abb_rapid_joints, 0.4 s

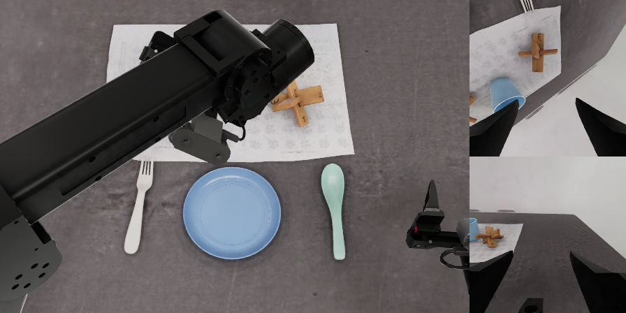R joints -3 5 6 -13 1 -1, 235 -321 136, 97 -9 -22, -8 -100 2, 87. L joints -49 125 119 -74 -46 155, 395 44 165, 61 39 -69, 13 81 57, 84. Camera -7 -15 712, 45 -1 -89, -1 -100 1
T_ROB_R: MoveAbsJ [-3.3,4.7,5.6,-12.8,1.5,-1.0], vmax, fine, tool0;
T_ROB_R: g_MoveTo 86.5;
T_ROB_L: MoveAbsJ [-49.5,125.5,119.0,-74.2,-45.8,155.1], vmax, fine, tool0;
T_ROB_L: g_MoveTo 83.6;

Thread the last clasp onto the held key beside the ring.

T_ROB_R: g_MoveTo 87.6;
T_ROB_L: MoveAbsJ [-49.9,125.4,120.6,-77.0,-45.8,154.7], vmax, fine, tool0;
T_ROB_L: g_MoveTo 87.8;
